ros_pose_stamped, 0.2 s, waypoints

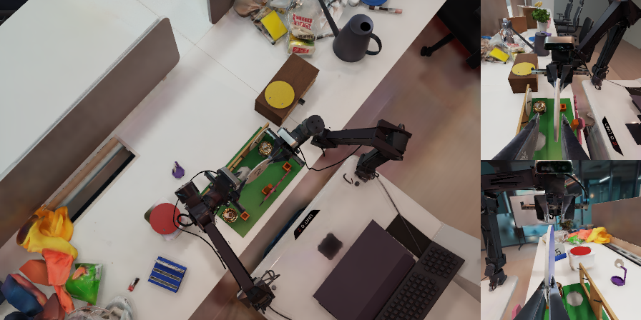R 280 -43 241, 14 99 10, 99 -13 -11, 4. L 304 64 303, -13 -95 -30, -99 10 9, 24. Camera 152 249 1498, 16 -18 -97, -76 -65 0
right_pose: {position: {x: 0.2802, y: -0.0431, z: 0.2410}, orientation: {x: -0.528, y: -0.412, z: -0.533, w: 0.517}}
right_gripper: {position: 0.0038}
left_pose: {position: {x: 0.3038, y: 0.0636, z: 0.3030}, orientation: {x: 0.561, y: -0.580, z: 0.367, w: 0.463}}
left_gripper: {position: 0.0237}

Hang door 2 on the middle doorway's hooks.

right_pose: {position: {x: 0.2799, y: -0.0432, z: 0.2405}, orientation: {x: -0.528, y: -0.412, z: -0.532, w: 0.517}}
right_gripper: {position: 0.0000}
left_pose: {position: {x: 0.3008, y: 0.0613, z: 0.3063}, orientation: {x: 0.551, y: -0.576, z: 0.368, w: 0.479}}
left_gripper: {position: 0.0240}
